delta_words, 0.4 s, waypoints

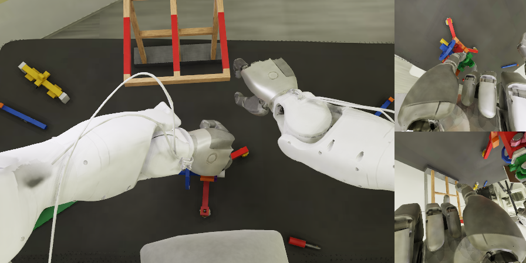R 92 793 376, -30 89 33, -3 34 -94, 30, tips -50 -71 197, -46 -108 197, -28 -73 100, -8 -77 94, 10 -85 84. L 24 809 236, 5 87 50, 100 -2 -6, 24, tips -48 77 193, -48 110 192, -28 77 99, -7 79 94, 11 85 83. Camera 1015, 0 95 32, 100 0 0

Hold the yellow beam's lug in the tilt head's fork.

R right 0 tipaway 0 open 2t500500500i500500500m500500500 L right 0 tipaway 0 open 14t497495502i499504501m500500500r500500500
